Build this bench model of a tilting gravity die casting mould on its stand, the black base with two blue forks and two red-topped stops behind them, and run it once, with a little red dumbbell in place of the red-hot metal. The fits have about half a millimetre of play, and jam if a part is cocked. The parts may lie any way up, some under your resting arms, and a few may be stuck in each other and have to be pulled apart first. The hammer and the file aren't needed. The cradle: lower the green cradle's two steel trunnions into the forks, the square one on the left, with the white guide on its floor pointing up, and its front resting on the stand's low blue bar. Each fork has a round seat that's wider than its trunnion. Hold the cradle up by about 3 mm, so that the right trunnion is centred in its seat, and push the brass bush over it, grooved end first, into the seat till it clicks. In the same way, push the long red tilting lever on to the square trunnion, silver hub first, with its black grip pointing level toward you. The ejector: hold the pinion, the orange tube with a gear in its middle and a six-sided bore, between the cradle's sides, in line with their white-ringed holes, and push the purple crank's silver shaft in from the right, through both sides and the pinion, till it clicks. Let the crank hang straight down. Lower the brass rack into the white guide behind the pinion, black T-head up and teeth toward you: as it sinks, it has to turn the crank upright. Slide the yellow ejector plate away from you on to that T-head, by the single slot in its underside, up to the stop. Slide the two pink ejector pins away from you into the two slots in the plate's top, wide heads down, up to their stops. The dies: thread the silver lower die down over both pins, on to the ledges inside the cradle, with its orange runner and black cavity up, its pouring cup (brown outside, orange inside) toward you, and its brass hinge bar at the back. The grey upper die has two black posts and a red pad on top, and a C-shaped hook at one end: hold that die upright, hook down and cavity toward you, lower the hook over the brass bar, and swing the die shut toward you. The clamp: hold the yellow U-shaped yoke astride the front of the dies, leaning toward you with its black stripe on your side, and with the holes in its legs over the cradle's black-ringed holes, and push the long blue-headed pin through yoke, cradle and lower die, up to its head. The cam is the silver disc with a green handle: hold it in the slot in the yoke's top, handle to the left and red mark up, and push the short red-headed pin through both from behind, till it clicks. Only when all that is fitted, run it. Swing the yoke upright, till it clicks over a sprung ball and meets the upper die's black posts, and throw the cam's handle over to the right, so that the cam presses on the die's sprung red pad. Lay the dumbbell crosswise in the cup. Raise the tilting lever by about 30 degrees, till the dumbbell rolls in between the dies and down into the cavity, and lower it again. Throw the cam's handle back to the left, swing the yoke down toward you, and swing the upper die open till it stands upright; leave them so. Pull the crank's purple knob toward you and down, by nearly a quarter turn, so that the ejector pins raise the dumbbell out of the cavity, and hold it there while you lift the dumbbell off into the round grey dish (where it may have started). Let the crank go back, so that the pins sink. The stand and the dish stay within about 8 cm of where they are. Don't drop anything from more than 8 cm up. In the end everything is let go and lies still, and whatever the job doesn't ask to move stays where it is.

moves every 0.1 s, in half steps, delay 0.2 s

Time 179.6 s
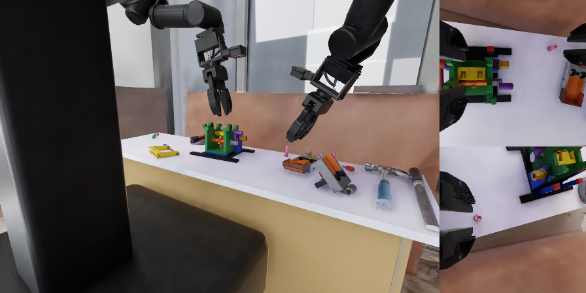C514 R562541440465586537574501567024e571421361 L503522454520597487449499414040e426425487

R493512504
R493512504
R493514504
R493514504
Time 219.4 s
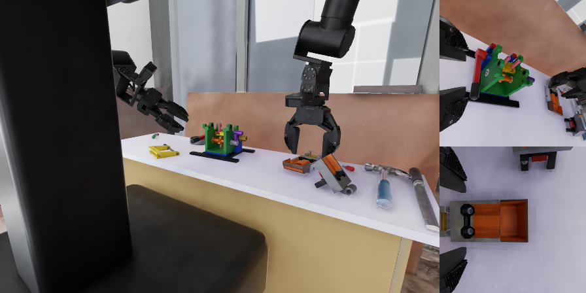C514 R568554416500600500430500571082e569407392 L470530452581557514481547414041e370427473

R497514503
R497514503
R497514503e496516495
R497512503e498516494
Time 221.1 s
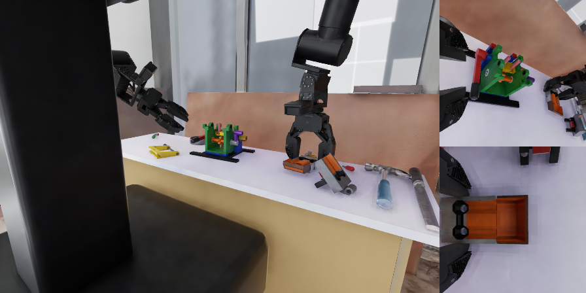C514 R568559416500600500429501571065e568410392 L470530452581557514481547414041e370427473

R503432510
R499476511
R497498500
hold
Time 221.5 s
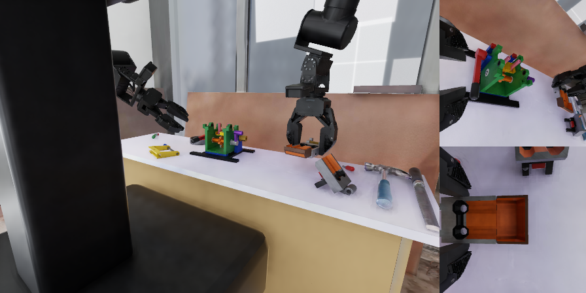C514 R567548417500600499429501571065e572402389 L470530452581557514481547414041e370427473

R503498503
R503498503
hold
hold
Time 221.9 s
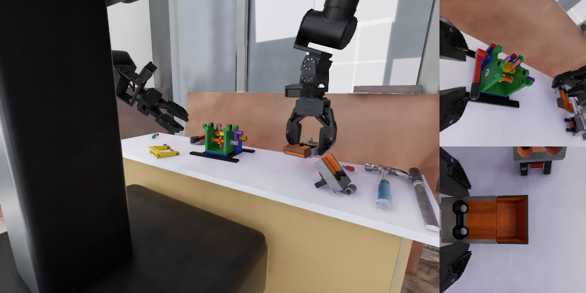C514 R567548416500600499429501571065e572401389 L470530452581557514481547414041e370427473

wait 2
R481478511500498500490 L503494513498504494500
R463456521500496500490 L506486529497508490500
R452448530500494500490 L504486544498508488500
R467466523 L503490534501504492500
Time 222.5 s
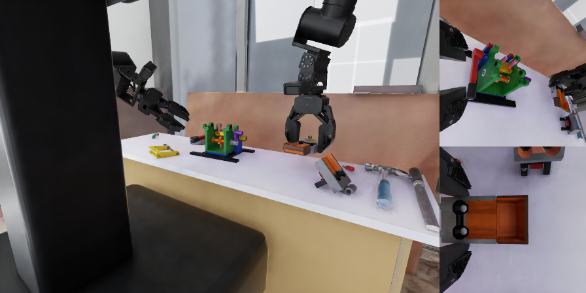C514 R565545417501600499429502570065e572399390 L471529452583555511480546413041e370426473

R464468525 L503492531501504492500
R455462528500496500490 L506486532497508487500
R443456538501492502490 L506484544497508487500
R461472525 L505490530499504493500
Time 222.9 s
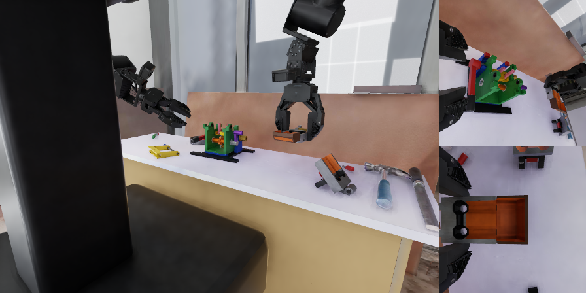C514 R558537422502600498427503568065e573394391 L472526458587548506480546414041e370425474

R461474525500496500490 L503498513
R451470529499496498490
R436464542500492500490e491492518
R458476528e496498508
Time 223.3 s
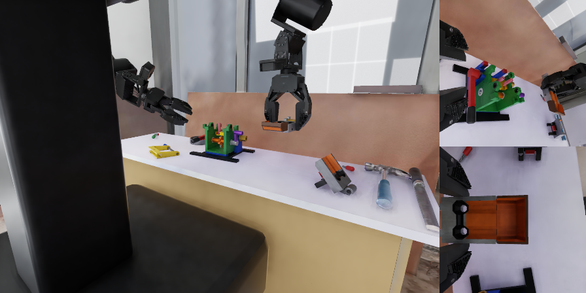C514 R550531426503600498425503566065e572390394 L473524463590544503480546414041e371425475

R454482526501496502490
R444482527497494500490
R430478538498492501490
R454486526
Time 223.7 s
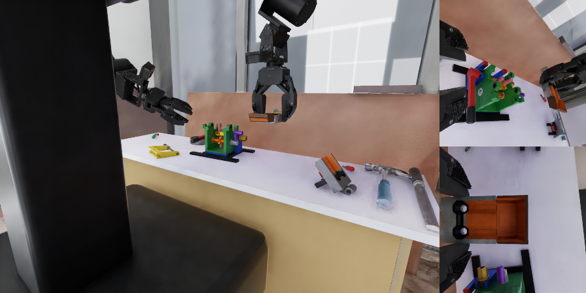C514 R541525432504600497423505563065e570389397 L473524463590544503480546414041e371425475

R454492523500494500490
R444494527499494498490
R429490540500492500490
R454494526
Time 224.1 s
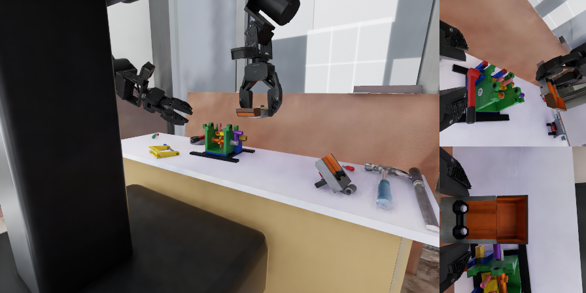C514 R531522438505600497420506560065e566389403 L473524463590544503480546414041e371425475

R455502528500496500490e485524516
R448506531499494498490e477536522
R430506536500494503490
R450504524500496503490
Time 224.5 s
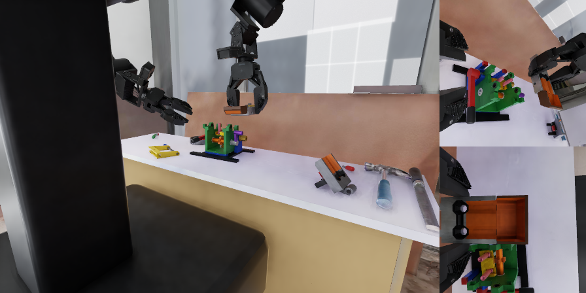C514 R522522444506600496418508557065e561392409 L473524463590544503480546414041e371425475

R464510520498496501490
R469514519e482538507
R466514516500496500490e487542500
R469512510
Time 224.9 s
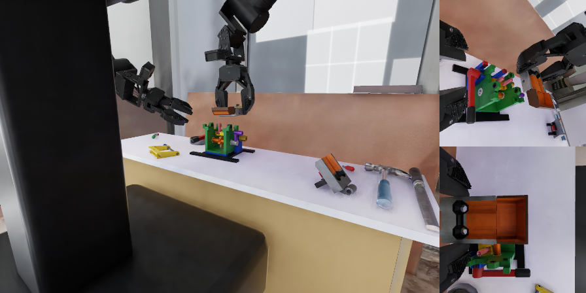C514 R513523450506600496416507554065e556397414 L473524463590544503480546414041e371425475

R474510509
R479506510498498501490
R482506507e495530494
R484504506e499534490
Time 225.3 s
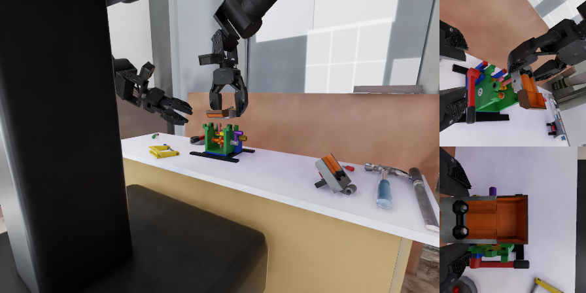C514 R508525452507600496416508553065e553402415 L473524463590544503480546414041e371425475

R481506503
R484504506
R487504506500498500490
R487504503e498524491
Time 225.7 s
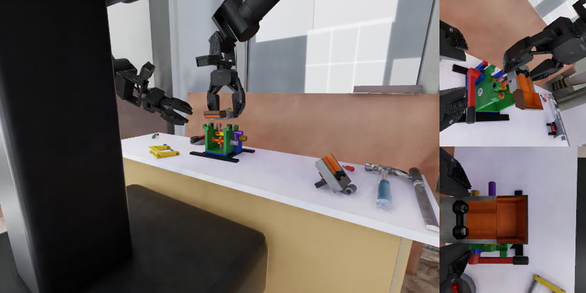C514 R506526453507600496415508553065e553407414 L473524463590544503480546414041e371425475

R490502501e501524489
R492502496
R494500500
R496500498
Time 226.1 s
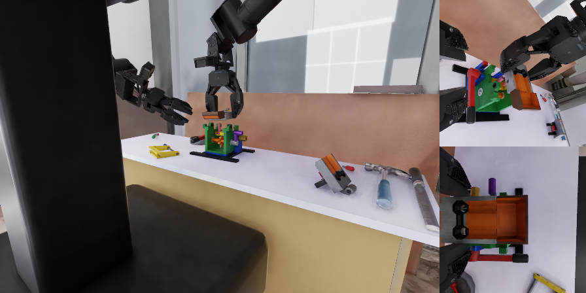C514 R505527454507600496415508552065e552409413 L473524463590544503480546414041e371425475

R496500498
R496500498
R494500500
R494500500
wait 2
R496504498
R497510500
R496512501498498501490
R496512498
R499512498e498526488
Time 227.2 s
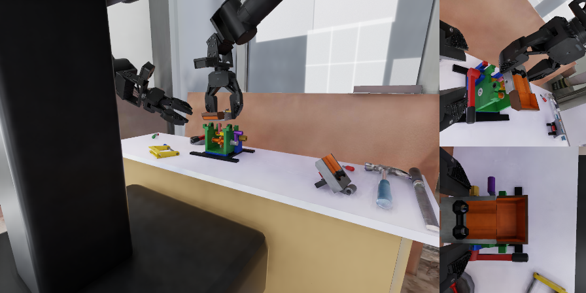C514 R504528454507600495415508552065e552410413 L473524463590544503480546414041e371425475

R499512498e500530484
R496508498
R496504501
hold
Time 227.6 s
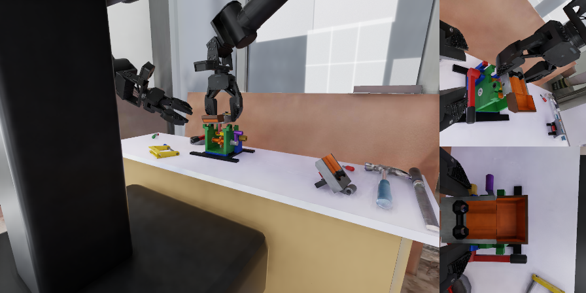C514 R504530454507600495414508551065e552414411 L473524463590544503480546414041e371425475

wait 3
R497500503
R497502505500500497490
R497504503502500499490
R498508501
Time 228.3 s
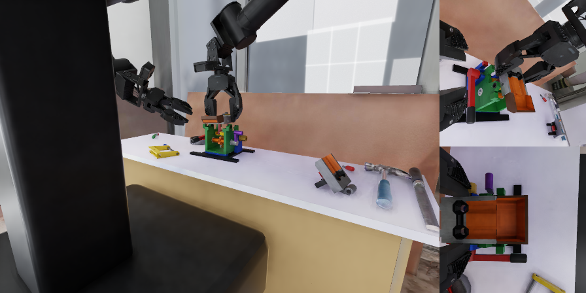C514 R504530454507600495415508551065e551415411 L473524463590544503480546414041e371425475

R499510498505500509490e515518474
R498510501509500516490e526518462
R497510497505502512490
R499510498
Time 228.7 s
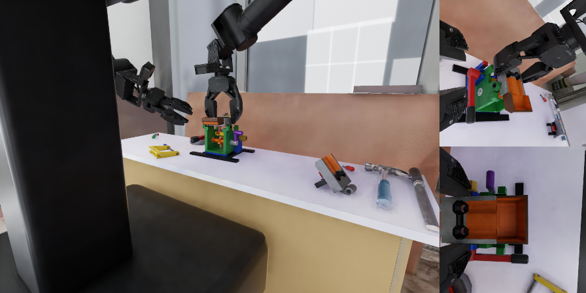C514 R504532455504600498414504551065e552416410 L473524463590544503480546414041e371425475

R499510498
R500512500
R499508498
hold
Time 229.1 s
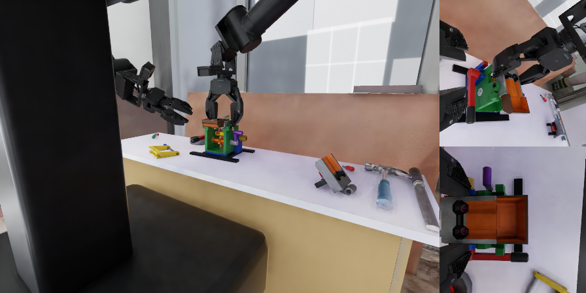C514 R504534455501600499414501551065e553418407 L473524463590544503480546414041e371425475

hold
hold
R500500500500500500514
R500500500500500500514
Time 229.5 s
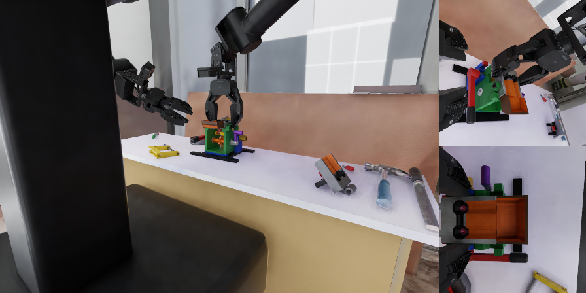C514 R504534454501600499414501551065e553418407 L473524463590544503480546414041e371425475

R500500500500500500513
R500500500500500500507
hold
hold
